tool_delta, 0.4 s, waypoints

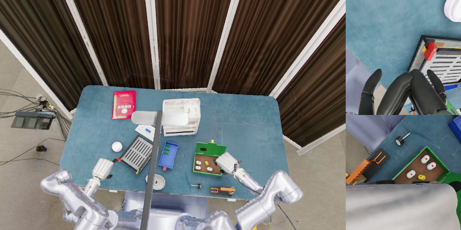R 259 1165 271, -30 94 -15, -61 -6 79, 29, tips -13 97 113, -32 118 142, -31 74 86, -43 74 67, -58 71 57. L -323 1219 278, 47 88 8, 32 -25 91, 75, tips 26 82 133, 44 142 146, 34 77 77, 47 83 63, 62 81 51. Camera 1320, 1 89 45, 100 -1 0

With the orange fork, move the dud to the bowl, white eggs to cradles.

R523418538479517552505t500500500i500500500 L500500500500500500505t500501499
